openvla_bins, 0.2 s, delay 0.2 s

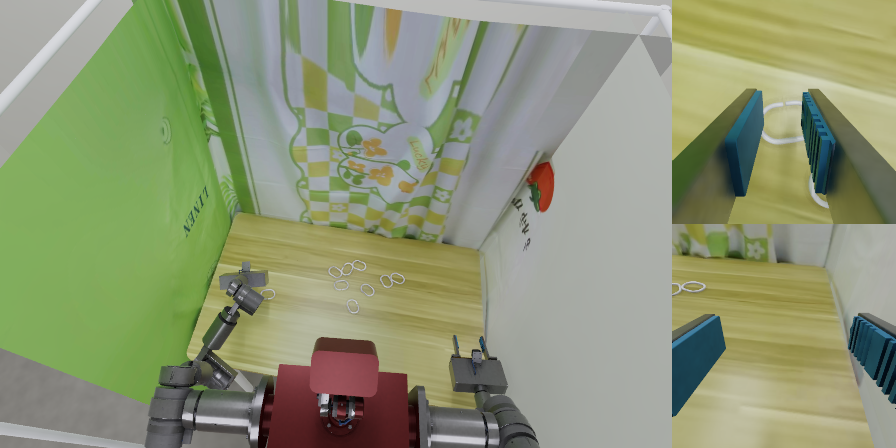R 418 370 1228, 7 -57 82, 100 4 -6, 74. L -304 182 1394, -5 1 100, 100 -7 5, 22. Camera 1341, 1 -54 -84

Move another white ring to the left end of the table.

128 128 128 128 128 128 255 179 129 141 128 144 151 76
